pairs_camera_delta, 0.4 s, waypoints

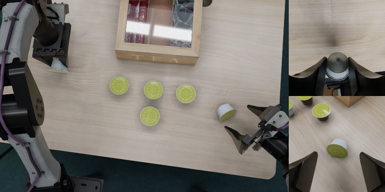R 251 60 881, -65 -63 43, 74 -66 15, 80. L -241 -96 942, 13 28 95, 99 5 -15, 40. Camera 950, 0 -20 -98

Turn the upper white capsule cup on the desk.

R: rotation rx=+0.1 ry=+0.1 rz=-0.1 grip=+1 | L: position x=-1 y=+22 z=-5 rotation rx=-20.1 ry=-7.7 rz=+5.7 grip=-30
